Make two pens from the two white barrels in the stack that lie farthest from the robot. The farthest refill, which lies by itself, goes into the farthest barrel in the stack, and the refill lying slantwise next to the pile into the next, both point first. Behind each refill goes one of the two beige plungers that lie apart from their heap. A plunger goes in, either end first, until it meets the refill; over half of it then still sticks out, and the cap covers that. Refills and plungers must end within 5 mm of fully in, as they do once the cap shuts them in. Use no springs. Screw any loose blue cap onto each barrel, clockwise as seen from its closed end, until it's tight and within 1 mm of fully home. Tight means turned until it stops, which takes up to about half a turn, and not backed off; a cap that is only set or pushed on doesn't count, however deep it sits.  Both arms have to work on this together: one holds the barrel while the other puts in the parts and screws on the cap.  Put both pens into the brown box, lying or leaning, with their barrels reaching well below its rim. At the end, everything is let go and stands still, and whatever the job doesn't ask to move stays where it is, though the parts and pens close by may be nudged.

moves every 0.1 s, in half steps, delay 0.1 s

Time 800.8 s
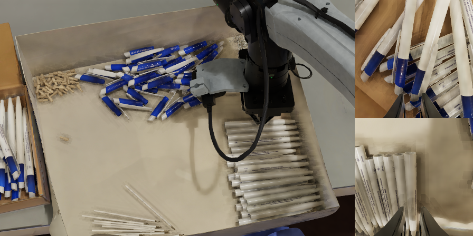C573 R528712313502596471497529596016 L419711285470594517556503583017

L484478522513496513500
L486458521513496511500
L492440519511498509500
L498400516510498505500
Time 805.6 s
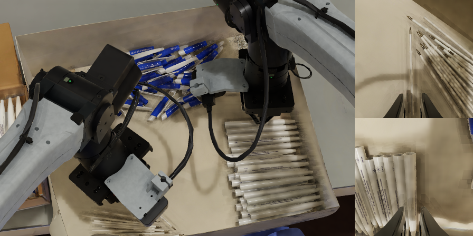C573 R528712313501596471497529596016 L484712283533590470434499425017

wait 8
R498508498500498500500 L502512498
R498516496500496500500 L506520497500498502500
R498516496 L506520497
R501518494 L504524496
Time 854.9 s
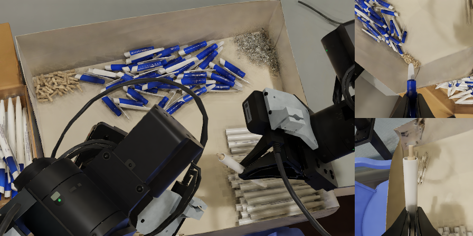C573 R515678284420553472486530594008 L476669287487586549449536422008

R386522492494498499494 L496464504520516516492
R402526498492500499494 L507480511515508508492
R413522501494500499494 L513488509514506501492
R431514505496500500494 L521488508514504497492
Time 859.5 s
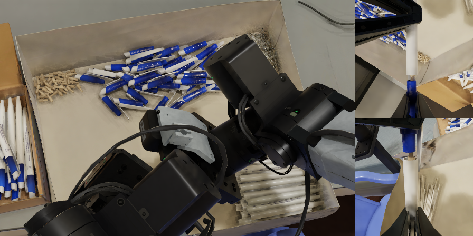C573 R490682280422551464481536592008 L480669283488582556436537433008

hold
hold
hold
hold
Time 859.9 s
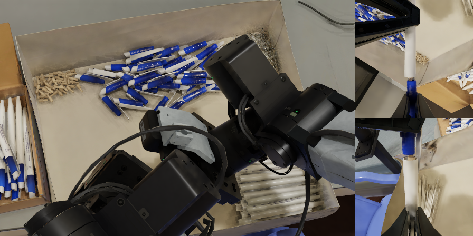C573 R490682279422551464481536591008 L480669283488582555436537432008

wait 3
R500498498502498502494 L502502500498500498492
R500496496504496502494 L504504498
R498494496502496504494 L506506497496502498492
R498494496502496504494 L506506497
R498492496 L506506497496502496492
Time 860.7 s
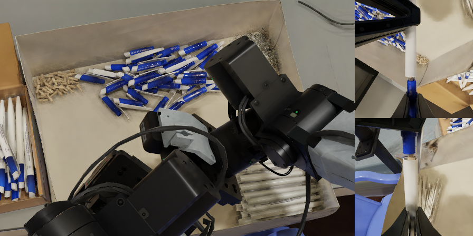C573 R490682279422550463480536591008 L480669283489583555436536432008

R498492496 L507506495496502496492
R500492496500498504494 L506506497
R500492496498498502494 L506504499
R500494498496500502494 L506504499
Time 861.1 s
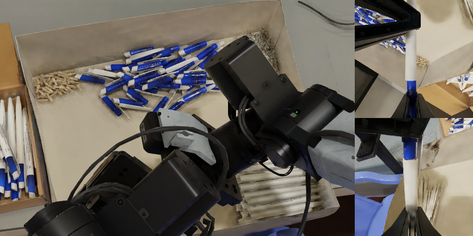C573 R490682279422549462479536591008 L481670282490584554436536432008

R498494498494502499494 L506504499
R498494498490504499494 L506502501498502496492
R498494498490504497494 L506502501
R498494498492502499494 L506504499
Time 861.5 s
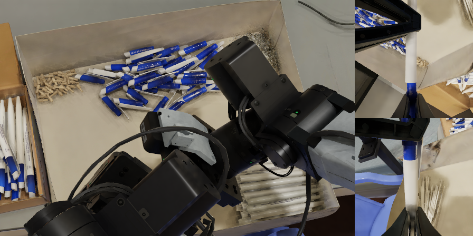C573 R490682278421548462480539590008 L481670282491584553436536432008

R498494498 L508504499
R498494500498500502494 L506504499496502496492
R498494500 L506504497
R500494500 L506504497
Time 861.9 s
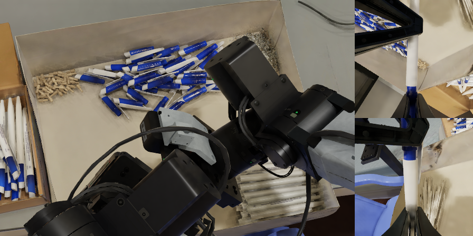C573 R490681278421548461480540589008 L481670282492584553436536432008

R500496500 L504504498
R500496502 L504502498
L504502498
L504502500
L502502500
L502502500
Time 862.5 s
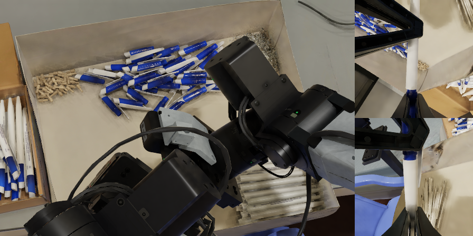C573 R490681278421547461480541589008 L482670282492585552436536432008

hold
hold
L500502500500500500534
L500502500500500500534
L500502502500500500524
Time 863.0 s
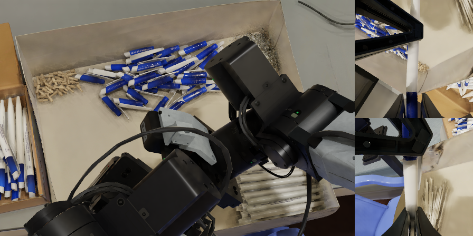C573 R490681278421547460480541589008 L482670281494585552437537432029

L496500502
L494500501
L494500501
L488486503490492495500
L480472502479486486500
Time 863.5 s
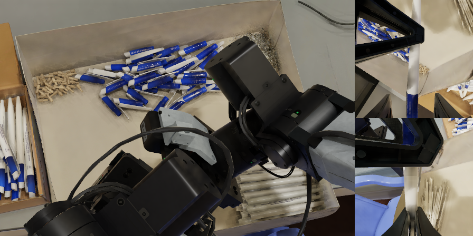C573 R490681278421547460480541589008 L483670281495586551437537432041

L480472502452470463500
L478486500429456448500
L479508490402444433500
L487520472385442424500
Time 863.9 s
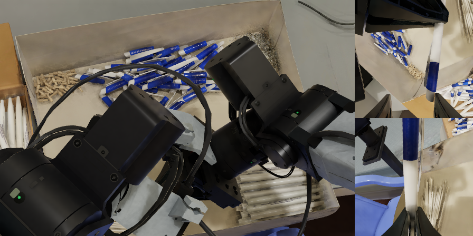C573 R490681278421547461480541589008 L480663286507593536456535417041

L496516461378438417500
L506504458375436410500
L517492452385416432500
L525484454390398456500
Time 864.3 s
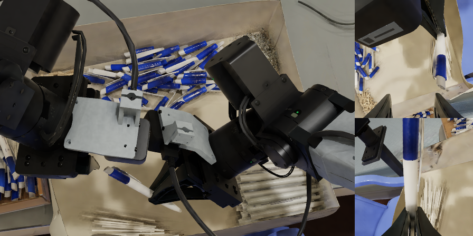C573 R490681278421548461480541589008 L475667289539592495496496400042

L528478461395382485500
L526480466397374503500
L517488476396368515500
L512492479393366521500
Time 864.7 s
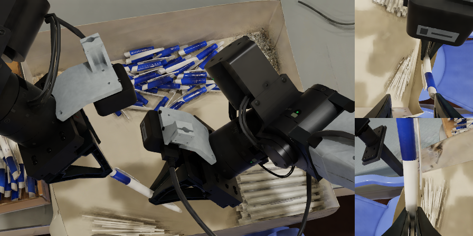C573 R490681278421548461480541589008 L478665286554583483546454424042

L508494481393364525500
L504498482393364527500
L508504483399372528500
L512512483405380526500
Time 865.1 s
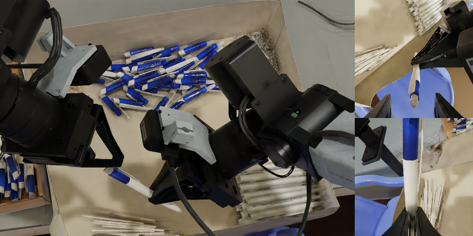C573 R490681278421548461480541589008 L478665285556581482581442493042

L518524480419400522500
L522530480434420517500
L520516480459448510500
L516494486477470504500
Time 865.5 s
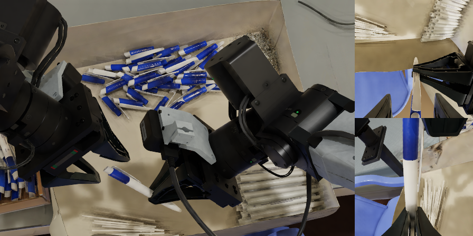C573 R490681278421547461480541589008 L480671284555581478577461550042

L507482489490484499500
L503478488494492497500
L501478486496496496500
L501478486
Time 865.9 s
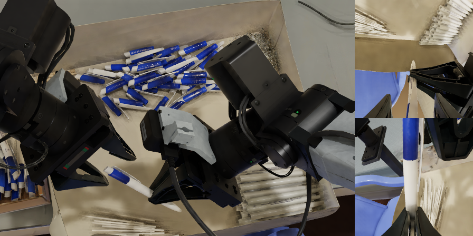C573 R490681278421547461480541589008 L481672284555581478573466559042

L501482486
L499490488
L499500490
L499506492
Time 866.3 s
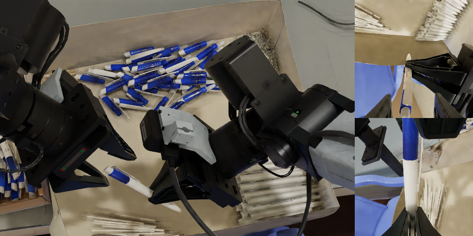C573 R490681278421547461480540589008 L481668283557579480571464560042

L499508494
L498506498
L498504500
hold
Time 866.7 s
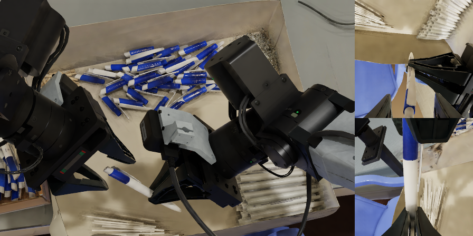C573 R490681278421547461480540589008 L481669282557579478572465560042

hold
hold
hold
L500504502500500502460
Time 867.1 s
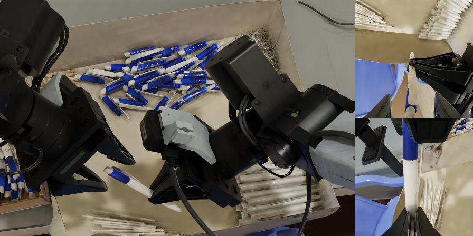C573 R490681278421547461480540589008 L481669282557579478572465561042

L498508500500500502460
L498506500502500500481
L498508500502500502492
L498506500502500502492
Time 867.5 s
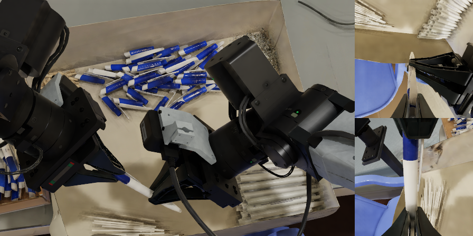C573 R490681278421548461480541589008 L481669282557579478572465561009

L498506502502500502492
L498506502527532493492
L498506502550566483492
L498504502571594477492
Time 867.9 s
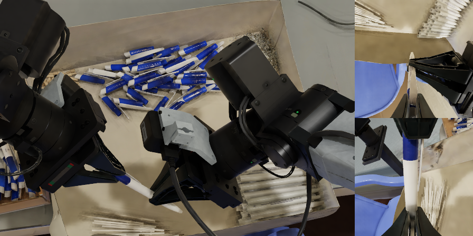C573 R490681278421548461480541589008 L481669282558579478574461554009

L496506502581610474492
L496506502585616473492
L496506500589620471492
L494506499589622471492
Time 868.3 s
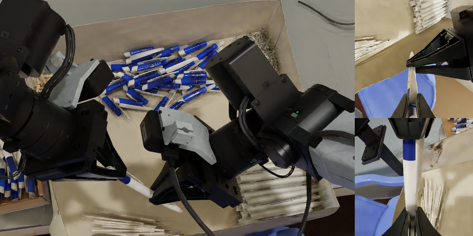C573 R490681278421548461481541589008 L482669282559578478579439496009

L494508499591624471492
L492508499591624473492
L500500500500500500492
L500500500500500500492
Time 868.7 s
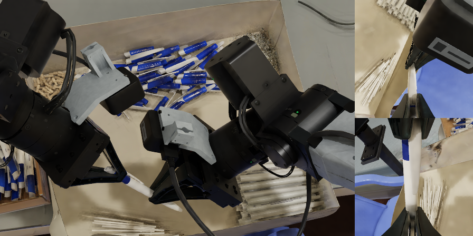C573 R490681278421548461481540589008 L482668282559578478554442439008

L500500500494492503492
hold
hold
L500500500515520494492
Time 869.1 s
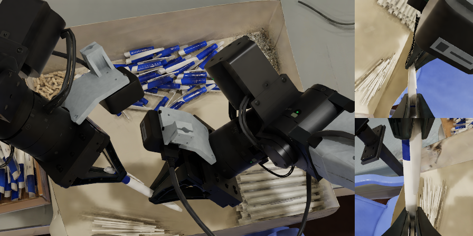C573 R490681278421548461481540589008 L482668282559578478556441442008

L500500500529536489492
L500500500540550486492
L500500500544558484492
L500500500538548486492
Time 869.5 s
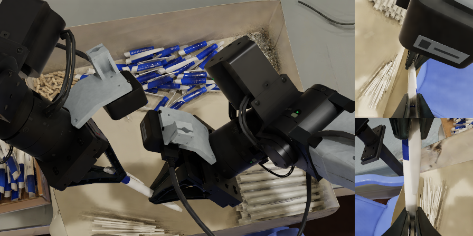C573 R490681278421548461481540589008 L482668282559577478546445430008

L500500500529536491492
L502500500521526492492
L502500500517520494492
L502500500513516495492
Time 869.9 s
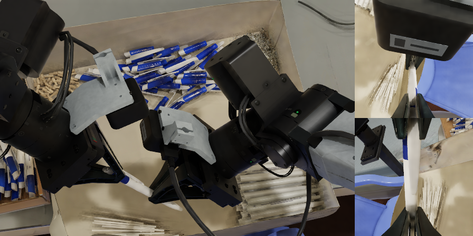C573 R490681278421548461481540590008 L482668282559577478535450421008

L502500500513514495492
L502500502510512497492
L502500500508510497492
L502500502506506499492
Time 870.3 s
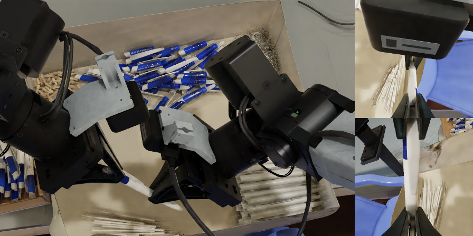C573 R490681278421548461481540590008 L482668282559577478530453417008

hold
hold
hold
hold
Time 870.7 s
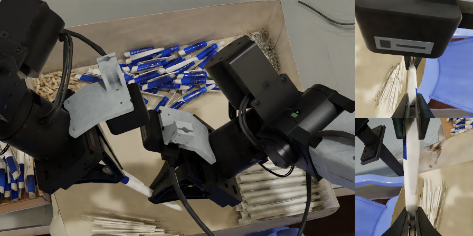C573 R490681278421548461481540590008 L482668282559577478529454416008

R500500498500498500518
R500500498500498500518
R500500500500500500514
R504512504503502494500 L498500502496494502492
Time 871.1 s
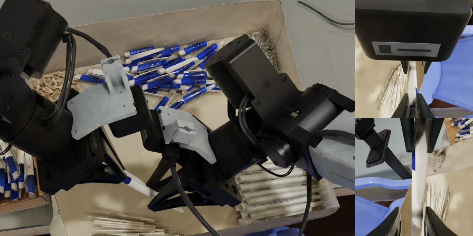C573 R490679277420544459477541588024 L483668282559578478526456414008

R505518507505504490500 L496500504494492501492
R505518507505504490500 L496498504494492501492
R519510512503504490500 L496498502494492501492
R532500519503504492500 L498500500496496500492
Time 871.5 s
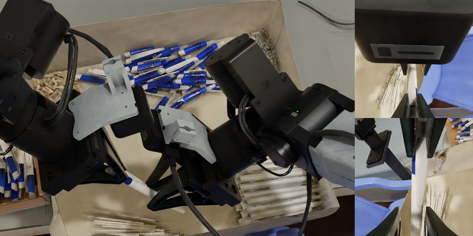C573 R490679277420544459477540589024 L483668282559578478527456414008

R555482532501510488500 L492498503502482498492
R576468546501518486500 L485496505510468497492
R598458561503536476500 L473488509523442492492
R611452570504550466500 L465472525537420488492
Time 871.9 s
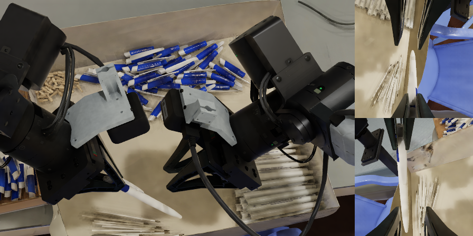C573 R497676284419548466485540590024 L481671279559578481535454419008

R615456572502558458500 L455464542550392487492
R615462574499562456500 L451460561556372488492
R606476567493558455500 L444462575554358488492
R598486559490556459500 L441458580552350487492
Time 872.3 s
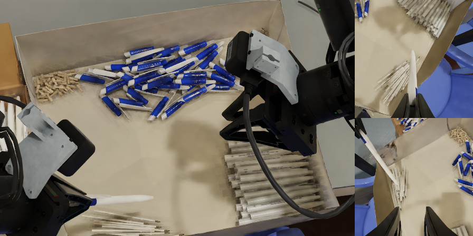C573 R514665298421561492517533593025 L471670275557579524571467438008

R584492547490548463500 L427458581549342489492
R574494538491542469500 L410458575547336491492
R560494526493534475500 L381472564545334509492
R548496521494528479500 L352486553542334524492
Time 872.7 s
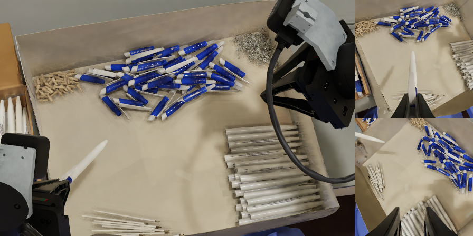C573 R526662307431572508541530586025 L464669280523571566597475492008

R533500510494520485500 L327508540536338544492
R522502504495514489500 L316514525530344557492
R516504500495510493500 L312536508520362558492
R512504499496508496500 L270574484503372569492
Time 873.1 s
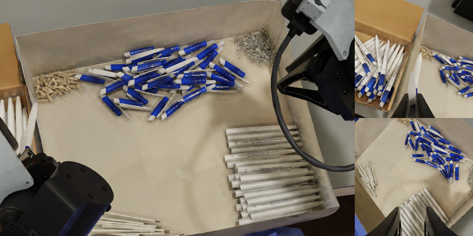C573 R529662309436576512549528582025 L453673290470565570580477555008

R510502501496506496500 L253596456486394577492
R500500500500500500500 L500500500500500500491
R500500500 L500500500500500500491
L497498488491510509491
